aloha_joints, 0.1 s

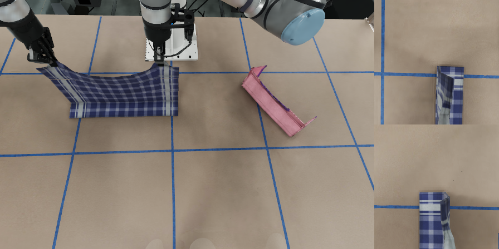R joints 50 -84 135 -109 122 140, 372 -388 273, 0 0 -100, -100 1 0, 11. L joints -28 -152 -100 -60 -109 -160, 372 -40 270, 0 -1 -100, 100 -2 0, 12. Camera 851 -5 809, -41 7 -91, 5 100 5
[-0.485, -2.655, -1.753, -1.056, -1.903, -2.789, 0.14, 0.870, -1.465, 2.355, -1.896, 2.131, 2.439, 0.13]

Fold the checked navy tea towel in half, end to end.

[-0.485, -2.655, -1.753, -1.056, -1.903, -2.789, 0.00, 0.870, -1.465, 2.355, -1.896, 2.131, 2.439, 0.00]
